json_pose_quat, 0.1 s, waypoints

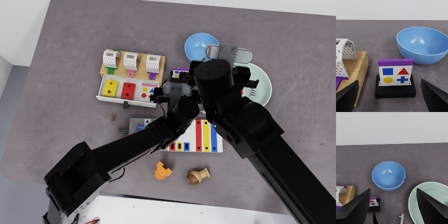R 436 -88 285, 87 -3 -50, -4 -100 -1, 56. L 467 1 92, 94 2 -34, 3 -100 0, 73. Camera 144 5 763, 31 3 -95, 9 -100 0
{"right": {"position": [0.436, -0.088, 0.285], "rotation": [0.006, 0.865, -0.020, 0.502], "gripper": 0.056}, "left": {"position": [0.467, 0.001, 0.092], "rotation": [0.007, -0.818, -0.011, -0.574], "gripper": 0.073}}

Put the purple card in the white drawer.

{"right": {"rotation": [0.007, 0.866, -0.014, 0.500]}, "left": {"position": [0.480, -0.012, 0.088], "rotation": [0.010, -0.792, -0.017, -0.611], "gripper": 0.074}}
